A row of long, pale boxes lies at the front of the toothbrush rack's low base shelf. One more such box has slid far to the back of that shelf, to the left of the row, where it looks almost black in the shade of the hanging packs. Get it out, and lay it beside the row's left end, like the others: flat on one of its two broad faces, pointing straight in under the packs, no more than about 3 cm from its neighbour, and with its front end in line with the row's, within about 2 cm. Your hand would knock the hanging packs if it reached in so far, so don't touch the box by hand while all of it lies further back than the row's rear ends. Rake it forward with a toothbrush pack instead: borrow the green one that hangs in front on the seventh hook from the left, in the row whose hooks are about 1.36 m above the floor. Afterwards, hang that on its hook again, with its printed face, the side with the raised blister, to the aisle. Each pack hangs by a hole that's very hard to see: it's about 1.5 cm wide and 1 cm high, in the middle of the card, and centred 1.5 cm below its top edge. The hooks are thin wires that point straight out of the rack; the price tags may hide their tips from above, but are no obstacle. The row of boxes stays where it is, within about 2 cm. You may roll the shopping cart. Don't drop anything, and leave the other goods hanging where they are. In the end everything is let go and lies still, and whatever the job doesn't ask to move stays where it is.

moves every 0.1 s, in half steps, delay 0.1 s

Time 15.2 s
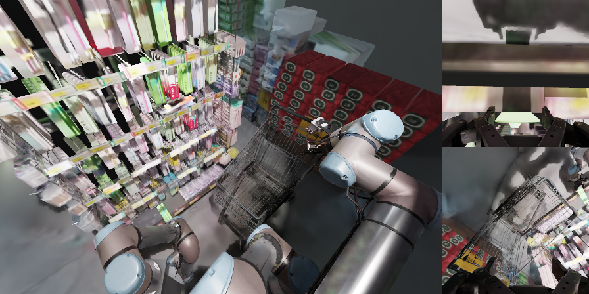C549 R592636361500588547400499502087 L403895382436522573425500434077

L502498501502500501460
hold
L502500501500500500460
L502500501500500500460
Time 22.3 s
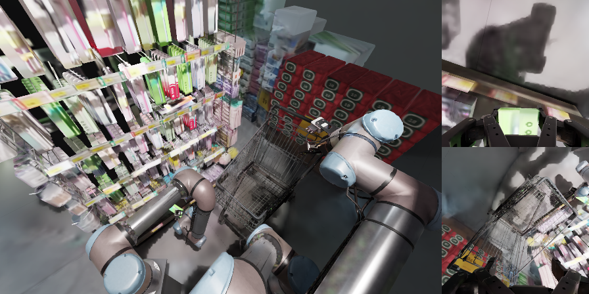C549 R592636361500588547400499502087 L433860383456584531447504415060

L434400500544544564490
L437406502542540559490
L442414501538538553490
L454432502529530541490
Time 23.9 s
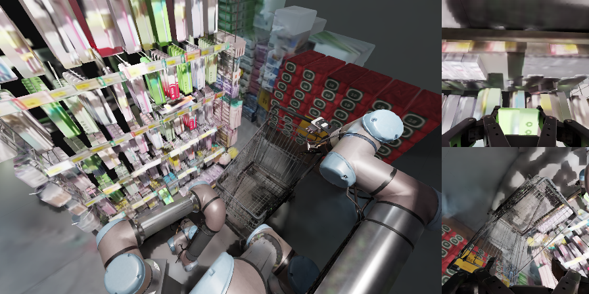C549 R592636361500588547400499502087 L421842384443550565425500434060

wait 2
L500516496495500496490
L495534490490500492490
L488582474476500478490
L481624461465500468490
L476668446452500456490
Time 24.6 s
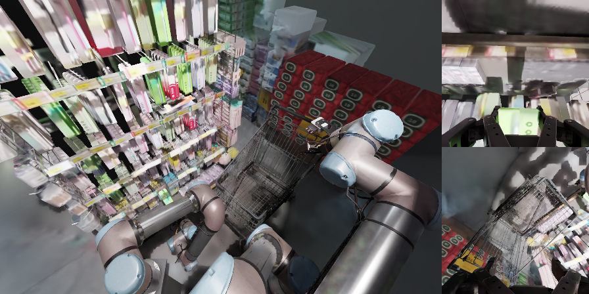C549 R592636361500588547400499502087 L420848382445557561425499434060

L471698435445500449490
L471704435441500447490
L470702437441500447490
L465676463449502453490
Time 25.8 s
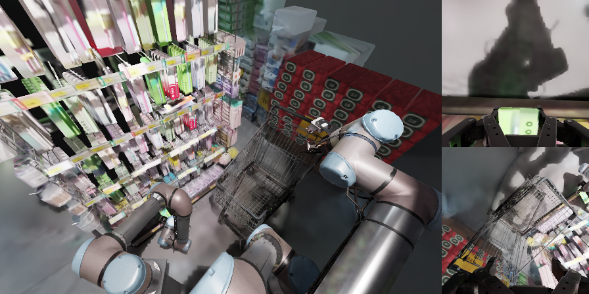C549 R592636361500588547400499502087 L406896378477594525425499433060

L490514509
L496508505498500499517
L497504501500500500517
L500502500500500500517
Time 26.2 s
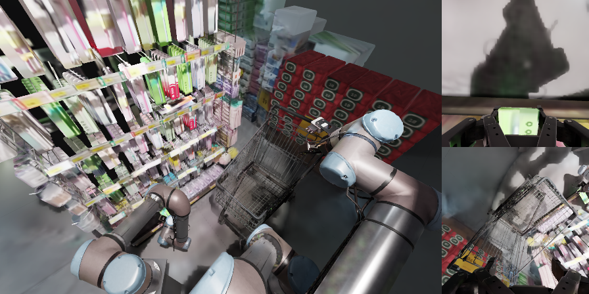C549 R592636361500588547400499502087 L405898380477594525425499433060

L500500500500500500517
L500500500500500500513
hold
hold
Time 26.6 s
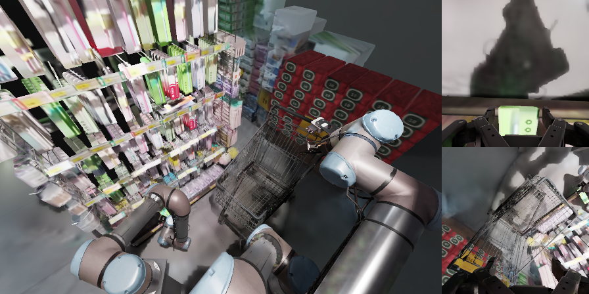C549 R592636361500588547400499502087 L405898380477594525425499433077

hold
L499498502508500507500
L497498503516500515500
L496496505534502530500
L493494506548502542500
L493492508560502551500
L492490510567500555500
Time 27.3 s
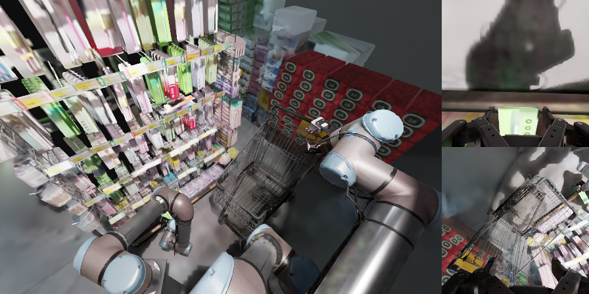C549 R592636361500588547400499502087 L404898380465586538425499434077

L492488510570500559500
L493486508572500559500
L493484508570502559500
L493484506567502555500
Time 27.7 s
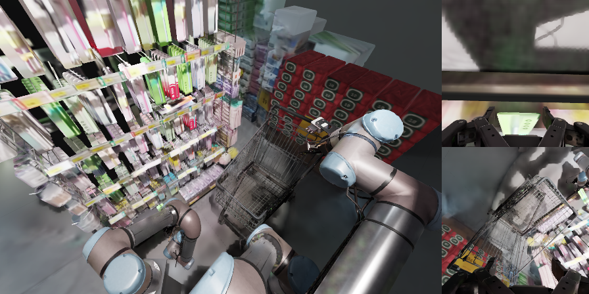C549 R592636361500588547400499502087 L403897382447561559426499433077

L496484505555502547500
L499486504544502536500
L501490503529502524500
L502494501518502515500
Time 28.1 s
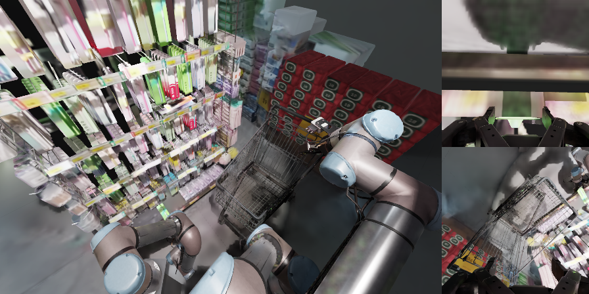C549 R592636361500588547400499502087 L402896382438535570425500434077

L502496501510502508460
L500498500505500504460
L500498500502500501460
hold
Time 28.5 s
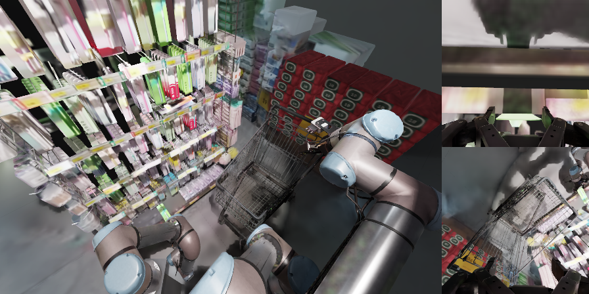C549 R592636361500588547400499502087 L402895382437531571425500434062

L500500500500500500460
L500500500500500500460
L500500500500500500460
L500500500500500500460
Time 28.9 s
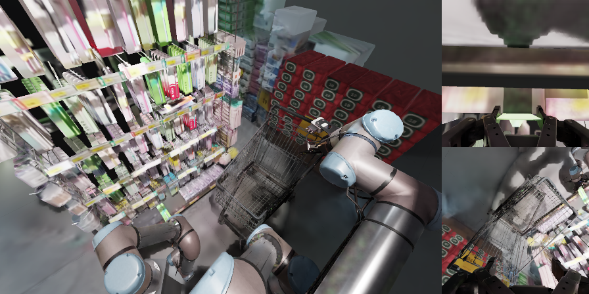C549 R592636361500588547400499502087 L402895382437530572425500434060

hold
L482496495500498500490
L465490491498496499490
L426478480499490497490
L394468470497486497490
L366458464497482497490
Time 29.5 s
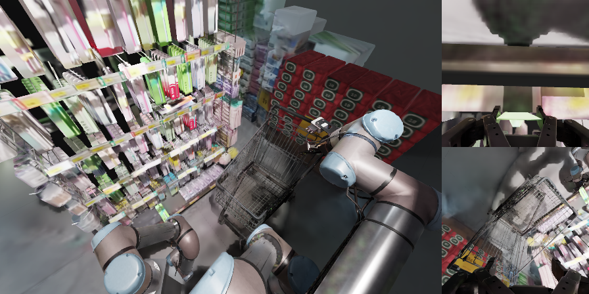C549 R592636361500588547400499502087 L397893381436531570427500432060

L351452458495480496490
L343450457495478496490
L338448458495478496490
L341452467496478494490
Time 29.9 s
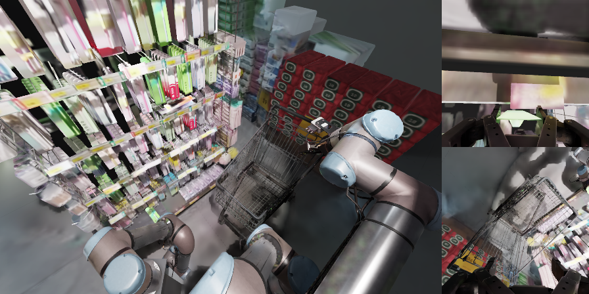C549 R592636361500588547400499502087 L379888376430534563433500426060

L340460476498480495490
L349474492498484495490
L358486508497488497490
L368500527499492497490
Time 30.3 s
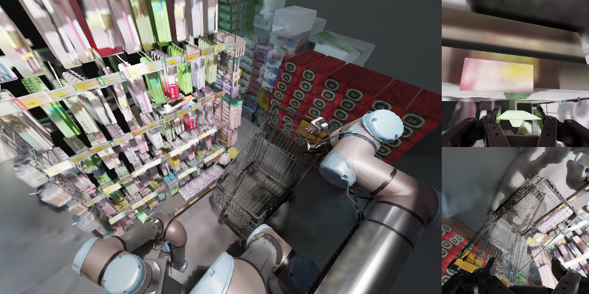C549 R592636361500588547400499502087 L360884373426537557439500421060

L376510538499496497490
L381518549
L383524549497500497490
L403522542497506497490
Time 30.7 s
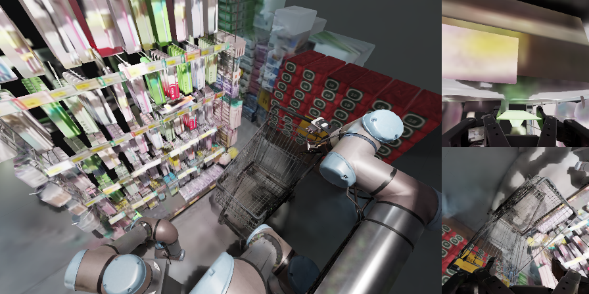C549 R592636361500588547400499502087 L346886378426538555440500420060

L423518533497512497490
L454512515498522499490
L478508500500530500490
L511502489500534500490
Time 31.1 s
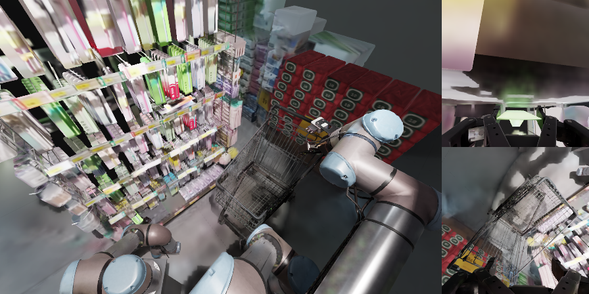C549 R592636361500588547400499502087 L337888381430540559436500423060

L535500481500536500490
L557498481500538500490
L569500481500538500490
L567500493500538500490
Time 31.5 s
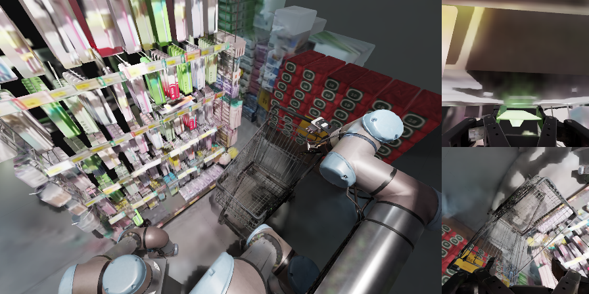C549 R592636361500588547400499502087 L342889380440540569425500434060

L561500504502538501490
L530500522502534501490
L500498539502528501490
L476498553499524502490
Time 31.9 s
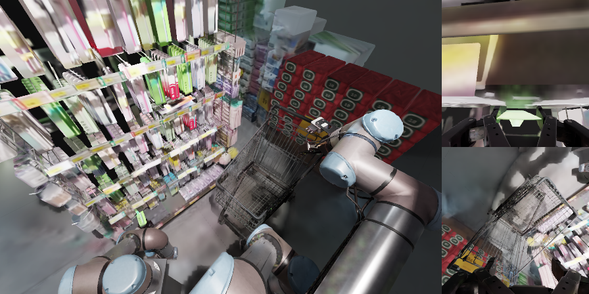C549 R592636361500588547400499502087 L348889381451540578416500446060

L459498562499520502490
L456498565499522502490
L458498565500522500490
L475498555500528500490
